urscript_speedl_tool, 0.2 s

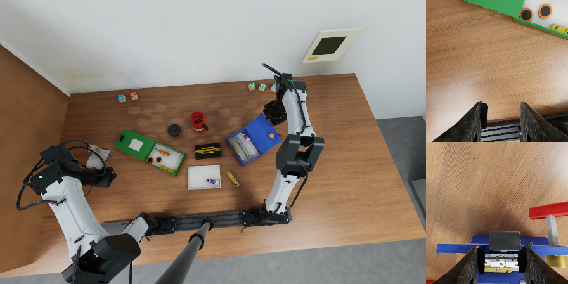R 267 759 384, -1 100 0, 48 0 -87, 41. L -399 682 115, 2 98 20, 99 1 -12, 36. Camera 896, -1 94 34, 100 1 0

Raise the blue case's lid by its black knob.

speedl(in_tool([-0.009, -0.014, -0.133, 0.12, 0.09, -0.13]), a=5) # right
rq_move(153) # right
speedl(in_tool([0.000, 0.000, 0.000, 0.00, 0.00, 0.00]), a=5) # left
rq_move(166) # left
